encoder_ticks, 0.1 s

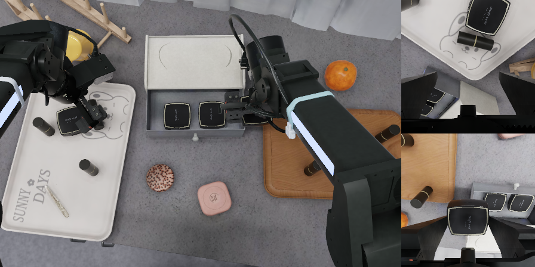R joints 12 121 85 -41 1 8, 432 -166 147, 19 3 -98, -7 100 2, 67. L joints -2 129 101 -51 8 50, 466 193 130, 12 -15 -98, 82 57 1, 88. Camera 159 -41 890, 29 -1 -96, -2 -100 0
2185,3428,3018,1585,2060,2136,67,2023,3520,3200,1466,2141,2618,88

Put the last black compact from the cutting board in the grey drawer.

2226,3468,3086,1558,2081,2196,55,2079,3540,3225,1430,2167,2810,90
